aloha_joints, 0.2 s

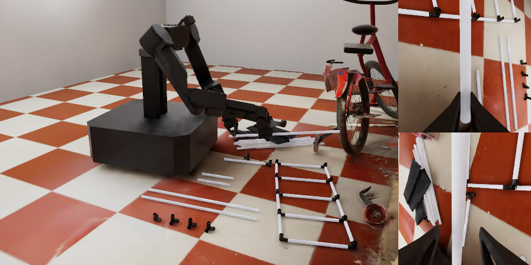R joints -43 13 48 -49 -79 -6 58, 662 -57 235, 14 61 -78, 10 -79 -60, 52. L joints 20 -12 -62 92 68 46 -26, 482 -52 210, 45 -48 -76, -8 -86 50, 12. Torso joints 328. Base. Camera 912 -1808 878, -32 88 -34, 94 34 0
[0.349, -0.212, -1.083, 1.607, 1.180, 0.808, -0.457, 0.12, -0.751, 0.233, 0.834, -0.864, -1.380, -0.097, 1.004, 0.52, 0.328, 0.000, 0.000, 0.000]

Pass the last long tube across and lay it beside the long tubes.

[0.349, -0.215, -1.086, 1.611, 1.180, 0.808, -0.457, 0.00, -0.756, 0.230, 0.834, -0.857, -1.380, -0.097, 1.003, 0.52, 0.328, 0.000, 0.000, 0.000]
